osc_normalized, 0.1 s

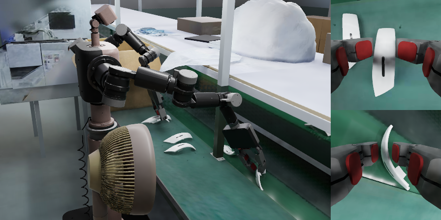R 644 -513 20, 46 -17 -87, 34 -87 35, 35. L 420 179 64, 33 12 -94, -5 -99 -15, 12. Camera -322 -1718 867, 35 87 -34, 93 -37 0

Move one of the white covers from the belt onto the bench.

[0.009, -0.001, -0.009, -0.002, 0.003, 0.004, 0.46, 0.000, 0.000, 0.000, 0.000, 0.000, 0.000, 1.00]
